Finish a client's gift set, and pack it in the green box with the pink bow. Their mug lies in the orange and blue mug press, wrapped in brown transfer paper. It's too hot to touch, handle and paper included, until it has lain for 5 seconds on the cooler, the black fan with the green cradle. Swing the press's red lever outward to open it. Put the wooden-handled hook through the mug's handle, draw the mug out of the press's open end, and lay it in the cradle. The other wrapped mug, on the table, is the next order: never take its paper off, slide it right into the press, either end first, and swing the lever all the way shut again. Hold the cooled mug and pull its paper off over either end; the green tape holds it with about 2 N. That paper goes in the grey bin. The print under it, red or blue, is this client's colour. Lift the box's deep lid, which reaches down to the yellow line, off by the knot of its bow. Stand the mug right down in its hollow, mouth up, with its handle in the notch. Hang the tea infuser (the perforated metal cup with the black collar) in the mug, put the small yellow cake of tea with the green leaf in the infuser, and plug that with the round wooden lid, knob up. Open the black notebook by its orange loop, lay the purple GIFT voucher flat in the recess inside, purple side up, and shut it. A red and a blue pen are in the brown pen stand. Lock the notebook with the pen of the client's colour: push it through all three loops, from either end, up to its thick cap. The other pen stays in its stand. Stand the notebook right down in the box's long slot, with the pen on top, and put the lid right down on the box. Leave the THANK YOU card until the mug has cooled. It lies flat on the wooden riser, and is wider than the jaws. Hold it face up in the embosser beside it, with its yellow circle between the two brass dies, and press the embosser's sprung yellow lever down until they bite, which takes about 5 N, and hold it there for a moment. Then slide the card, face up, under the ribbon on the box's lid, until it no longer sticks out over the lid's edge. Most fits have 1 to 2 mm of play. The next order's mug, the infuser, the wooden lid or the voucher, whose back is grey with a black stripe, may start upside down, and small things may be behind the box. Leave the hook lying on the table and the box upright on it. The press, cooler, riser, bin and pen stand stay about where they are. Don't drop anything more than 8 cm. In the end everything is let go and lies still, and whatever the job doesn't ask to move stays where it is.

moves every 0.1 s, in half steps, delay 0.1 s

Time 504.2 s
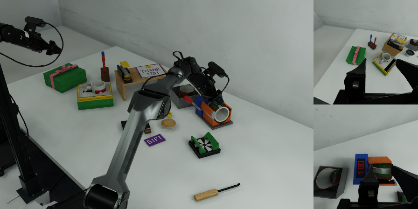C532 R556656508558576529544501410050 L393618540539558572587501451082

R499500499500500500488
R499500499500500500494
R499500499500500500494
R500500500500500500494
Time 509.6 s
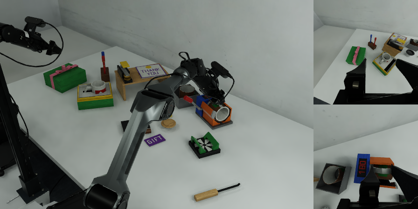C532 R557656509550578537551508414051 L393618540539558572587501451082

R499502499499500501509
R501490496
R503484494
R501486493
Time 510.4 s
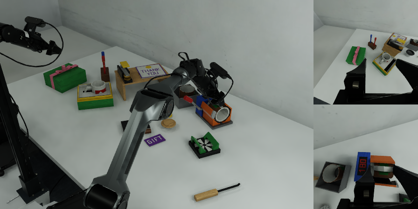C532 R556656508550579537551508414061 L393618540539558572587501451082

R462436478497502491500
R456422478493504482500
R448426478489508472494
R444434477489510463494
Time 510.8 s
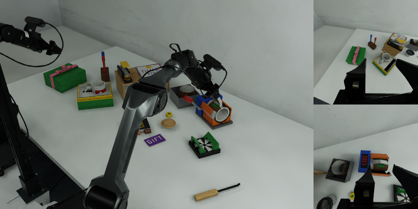C532 R549646506554577535551504414060 L393618540539558572587501451082

R437460481493510456488
R429482485496506450488
R421512496503496452488
R415532508509484455491
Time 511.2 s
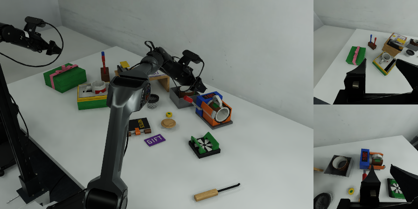C532 R536641503571563530548487413045 L393618540539558572587501451082

R425542512510478468495
R438546513510476479500
R460536511509482489500
R479526507507488493500
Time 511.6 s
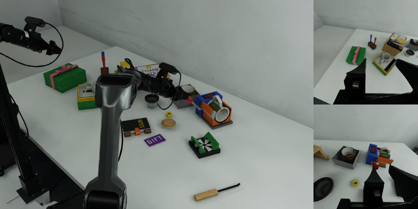C532 R523650505576550541556481419039 L393618540539558572587501451082

R493510504504494496500
hold
hold
hold
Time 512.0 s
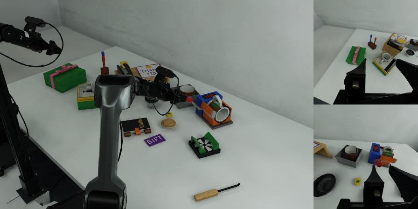C532 R521652506576548545558483420039 L393618540539558572587501451082

hold
hold
hold
hold
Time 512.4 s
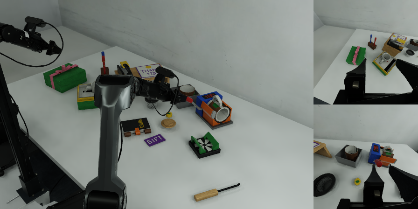C532 R521652506576547545558482421039 L393618540539558572587501451082

hold
R508506506501498499500
R517512512
R528520520
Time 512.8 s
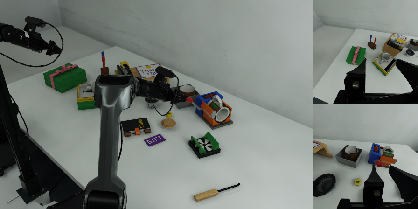C532 R521652506576547546559482421039 L393618540539558572587501451082

R538526522
R539518520
R535512519
R522504514
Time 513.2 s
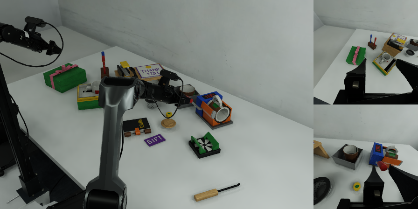C532 R526656509575547546559482422039 L393618540539558572587501451082

R514500509
R508498506500500497461
R507496504500500497461
R507498504500500497476
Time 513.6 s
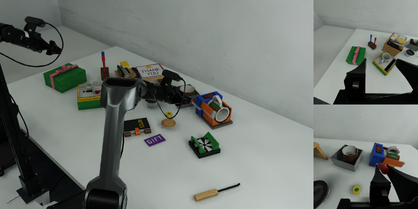C532 R527657510575547546559482421022 L393618540539558572587501451082

R504498504501500499481
R504498504501500499481
R506498503500500500481
R504498501
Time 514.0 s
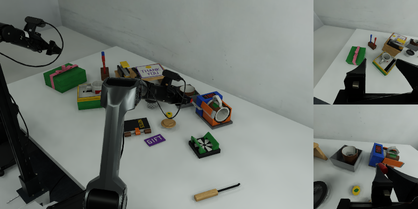C532 R528657510576547546559482421019 L393618540539558572587501451082

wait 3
R503498497
R504498493
R506500489
R509500486
R509500483
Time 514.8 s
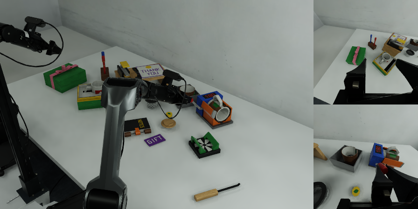C532 R528657510575547546559482422019 L393618540539558572587501451082

R509500480
R509500477
R510502476
R512500472
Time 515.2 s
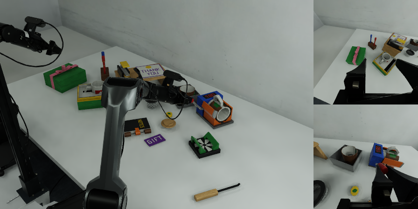C532 R529657510574547548561482423019 L393618540539558572587501451082

R513500470500506500490
R515502469500508500490
R516502468500508500490
R515502469500510500490
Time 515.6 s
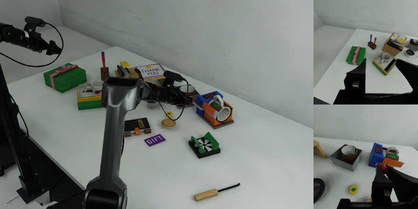C532 R529657509573546549563481424019 L393618540539558572587501451082

R513502470500510500490
R514502472500510500490
R514500472500510500490
R513500473500510500490
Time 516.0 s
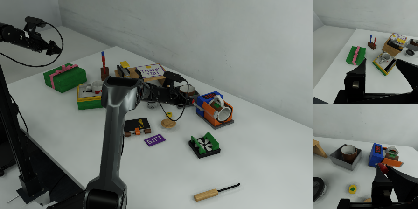C532 R529657508573546550563481425019 L393618540539558572587501451082

R514502475500510500490
R514500478501510501490
R513500482501510501490
R512500483501510501490
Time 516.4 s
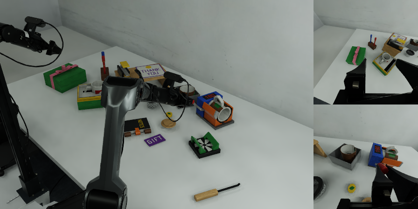C532 R529657507573547549563481424019 L393618540539558572587501451082

R511500486500508500490
R510500487500506500490
R509498492
R506500494
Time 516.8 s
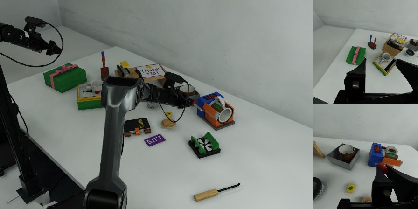C532 R530657506574547548561482423019 L393618540539558572587501451082

R504500499
hold
hold
hold
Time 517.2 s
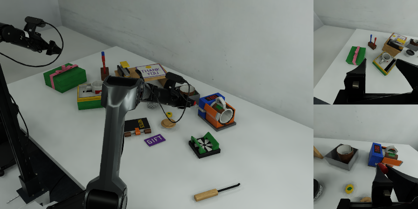C532 R531657505575547547560482422019 L393618540539558572587501451082

hold
R501494504497498503508
R504490507496498507500
R507488510494496508500
R507484513496494510500
R504482516496492510500
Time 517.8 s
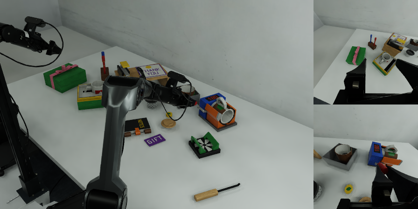C532 R532657505574551544559483421019 L393618540539558572587501451082

R500480520497492511500
R498480521498490510500
R500480523498490510500
R500478523498490510500
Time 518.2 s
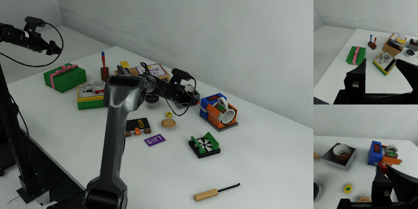C532 R534656505571557542560484421019 L393618540539558572587501451082

R500478523498490510500
R501478524498490510500
R500478525500490508500
R500478525500492508500
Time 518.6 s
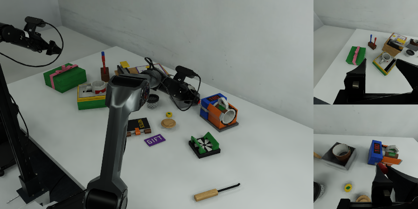C532 R535655505566564540561485422019 L393618540539558572587501451082

R501478527500492508500
R501478527500492508500
R503478528501490507500
R503478528501490507500
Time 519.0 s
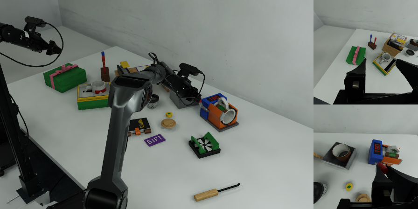C532 R536654505561570537562487422019 L393618540539558572587501451082

R503478528501490507500
R504478530501490507500
R504478530501490504500
R504478530503490503500
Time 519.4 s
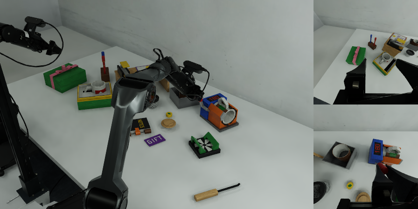C532 R538653506556575535563489423019 L393618540539558572587501451082

R504478530503490503500
R505478531503490503500
R505480531503490503500
R505480531504490501500
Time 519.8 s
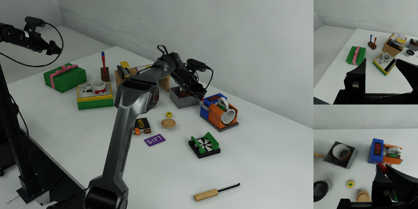C532 R539652507551579533564491423019 L393618540539558572587501451082

R507480530504492501500
R504480527506492497500
R501482527507492496500
R501484527509492492500
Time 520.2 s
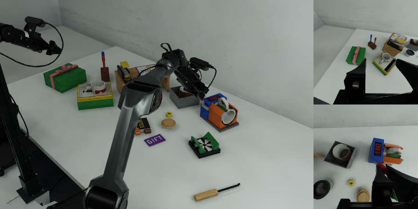C532 R540652507547583531564492424019 L393618540539558572587501451082

R501482527509492492500
R501482527509492492500
R501482527509492492500
R500484525509492492500
R500484525509492492500
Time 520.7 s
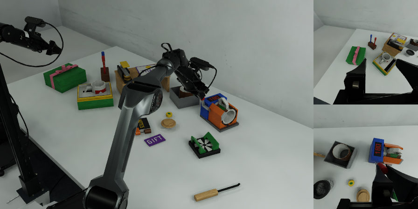C532 R540652507547583531564492424019 L393618540539558572587501451082

R500486523507492493500
R498488518506494494500
R494490514504496496500
R493490510
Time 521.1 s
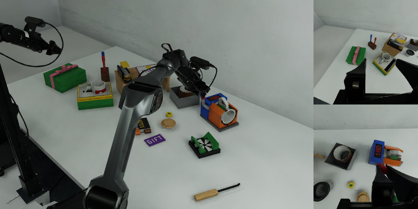C532 R541651509548581533565492425019 L393618540539558572587501451082

R494492508
R494494506
R494494503
R494494503
R494494503
R494494503
R494494503
R494496503
R496496501
R496496501
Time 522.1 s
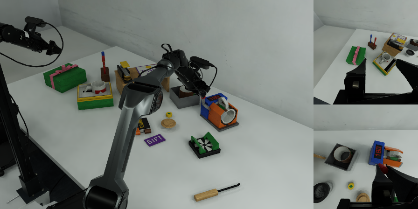C532 R541651509549580534565492425019 L393618540539558572587501451082

R496496501
R496496501
R497496503
R496498501
R499496501
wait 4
R499498501500498500521 L514512500494504500500
R499498501500498500521 L530524502487506498500
R501506496499500501512 L557546501476510498500
R510526485493504504500 L579566498463510497500
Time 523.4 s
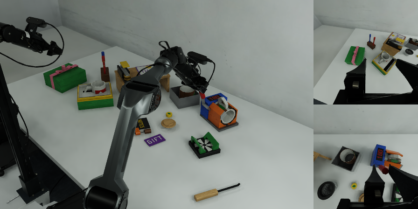C532 R539647512550578539568493427038 L395619539541560569586500449082

R500516477491506506500 L605582490458512500500
R488500473491504506500 L620586483456514501500
R481482463493504504500 L635578478465516507500
R479466459496504504500 L640568478476518510500
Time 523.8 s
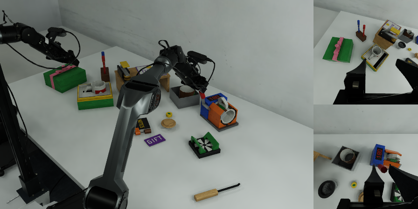C532 R539645510550578537567493426039 L412633537545575549581488443082

R492454443 L649552481490516510500
R507448427499504504500 L653534488501516510500
R521442398500504503500 L657528492508514506500
R535434376501506501500 L657526495513512504500
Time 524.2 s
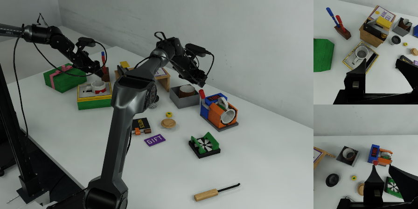C532 R537635502549578539567494426039 L437642533544581538576490436082

R536432362506506500500 L656532493513508502500
R530434356507504499500 L653538493513504502500
R516442353509504497506 L649550492513502502500
R507452350507504496506 L644562493513500502500
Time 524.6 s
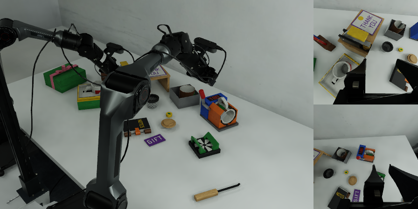C532 R542621480551576541565497424040 L464648532545579541572495431082

R495464349509506494505 L619570496510496502500
R486472346509506494500 L596574498508494503500
R472484346510506493500 L565562504506494503500
R462494347509508492500 L541550508504494504500
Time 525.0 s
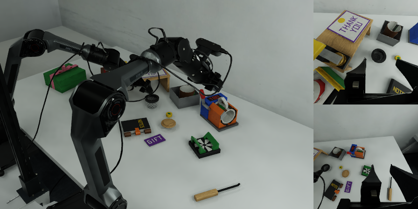C532 R540611454556570544563499422046 L485659530545577545572498431082

R449512351509508489500 L518530507503496503500
R442524355509510489500 L504516507
R442536375509510489500 L497506506
R443544393507510487500 L497504503
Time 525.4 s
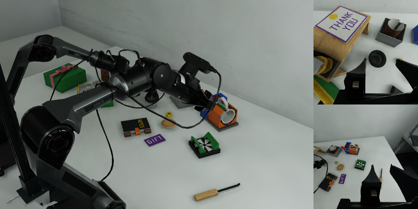C532 R531611428563563545559499419046 L489664531544577547573499432082

R456542423506508492500 L496504504
R467538443504508493500 L496504504
R483526472 L497504503
R493520487 L497504503
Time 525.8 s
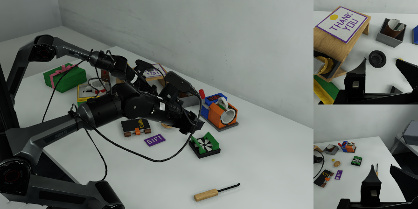C532 R523615415569556546556498417046 L489664531544576547573500432082

R501514496 L497502503
R503514497 L499502501
R503514497
R503514497
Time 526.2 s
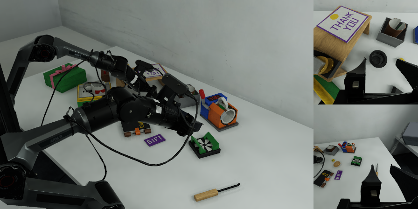C532 R523615415570555546556498417046 L489664531543577547574500432082

R503512497
R503508497
R501506499
R501504499
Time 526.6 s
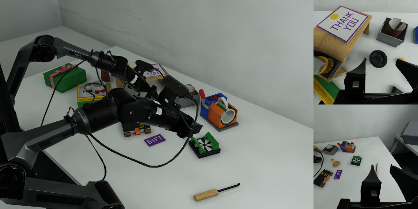C532 R523616414570555545555498417046 L489664531543577548574501432082

hold
hold
hold
hold
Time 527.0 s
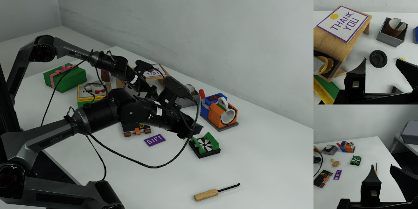C532 R523616414570556545554499416046 L489664531543577548574501432082

L504510504
L511520509499498501500
L517528514
L520530517
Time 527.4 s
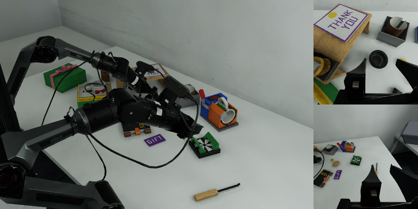C532 R523616414570556545555499416046 L490666532543577548574501432082

L517526517
L514520517
L513510510
L510502504
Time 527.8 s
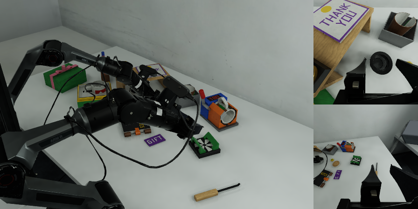C532 R523616414570556545555499416046 L492671534541578548575502433082

L508498500
L507496499
L507496499
L506496500
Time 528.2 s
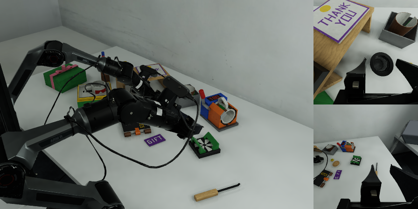C532 R523616414570556545555499416046 L492672535541577548575502433082

L503498500500502497495
L501498499499502499495
L500500500500500500490
L497502500500500500490
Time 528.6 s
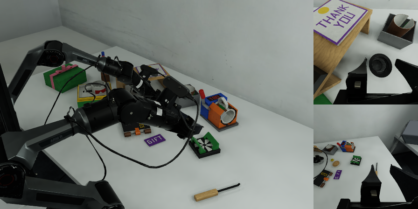C532 R523616414570556545555499416046 L493671535543577547574500432076

L497500500500500500490
L497500500500500500490
L497500500501500501490
L499500499500500500490
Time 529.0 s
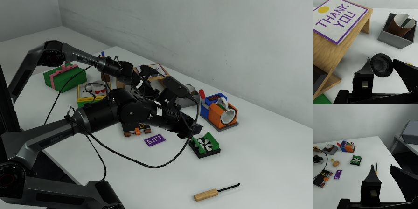C532 R523616414570556545555499416046 L493671535543577547574500433062

L499500499500500500490
L499500501500500500495
L500500500500500500495
L499500499500500500495
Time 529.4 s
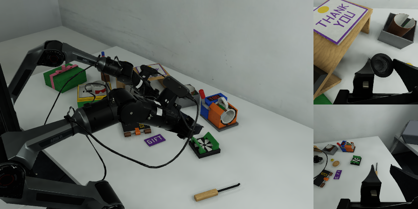C532 R523616414570556545555499416046 L493671535543577547574500432061

L499500499500500500505
hold
hold
hold
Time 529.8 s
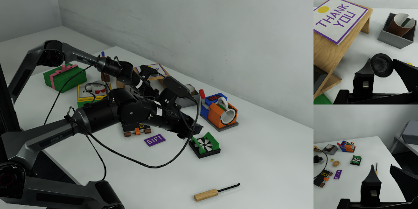C532 R523616414570556545555499416046 L493671535543577547574500432061

L499482501
L500464500
L496448499
L494434497
L475430491500494500500
L458434485499488501500
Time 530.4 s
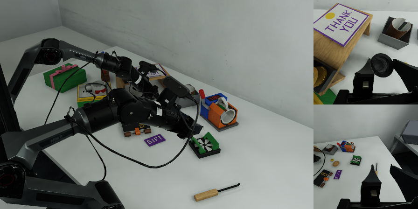C532 R523616414570556545555499416046 L491666535542578547574501433061

L421436482497480503500
L393438479494472503500
L369438491496464501500
L358434507499458501500
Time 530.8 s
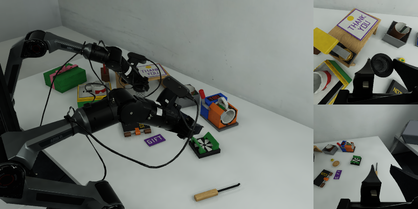C532 R523616414570556545555499416046 L478655532536579550581500442061

L354440528501452501500
L352448544503448500500
L355464563504446501500
L356478579504444501500
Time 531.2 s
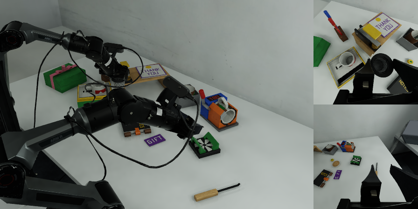C532 R523616414570556545555499416046 L455646536523579557593499464062

L380500581504450501500
L400514575503458500500
L434524556503472500500
L459524538503484500500
